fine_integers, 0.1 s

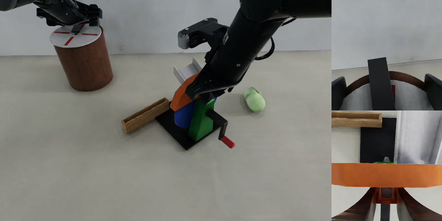R 352 -94 143, 24 20 -95, 64 -77 0, 22. L 637 239 166, 74 -4 -67, -5 -100 0, 88. Camera 8 -15 451, 69 2 -72, 1 -100 -1
35216,-9448,14320,-28203,-10238,-4597,2176,63717,23892,16570,28528,-628,12619,8819

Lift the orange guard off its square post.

35113,-9357,15607,-28195,-10216,-4499,0,61550,23874,15718,28848,-678,11996,8838
